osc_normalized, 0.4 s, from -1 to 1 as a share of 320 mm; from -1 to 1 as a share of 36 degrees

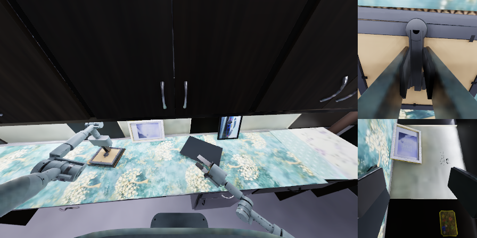R 462 -132 201, 71 70 0, 0 0 100, 88. L 638 646 61, -1 0 -100, -4 -100 0, 16. Base. Camera 120 1 857, 77 0 -64, 0 -100 0

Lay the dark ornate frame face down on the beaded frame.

[0.000, 0.000, 0.000, 0.000, 0.000, 0.000, -1.00, 0.006, -0.001, -0.011, 0.004, 0.003, -0.003, 1.00, 0.000, 0.000, 0.000]
